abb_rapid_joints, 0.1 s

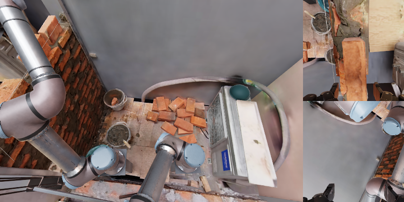R joints 62 -146 -2 -11 -66 -39, -264 170 1230, 95 -3 -32, -14 86 -48, 88. L joints 119 -63 32 -72 -97 39, 556 660 1119, 25 -1 -97, 17 99 3, 66. Camera -108 -19 1615, 49 0 -87, -2 -100 -1
T_ROB_R: MoveAbsJ [62.3,-145.9,-2.1,-10.6,-66.2,-38.9], vmax, fine, tool0;
T_ROB_R: g_MoveTo 87.5;
T_ROB_L: MoveAbsJ [118.6,-62.6,32.0,-72.0,-97.0,38.5], vmax, fine, tool0;
T_ROB_L: g_MoveTo 65.6;

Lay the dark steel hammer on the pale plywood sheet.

T_ROB_R: MoveAbsJ [60.3,-154.9,-11.1,-19.3,-60.9,-40.2], vmax, fine, tool0;
T_ROB_R: g_MoveTo 87.6;
T_ROB_L: g_MoveTo 65.5;
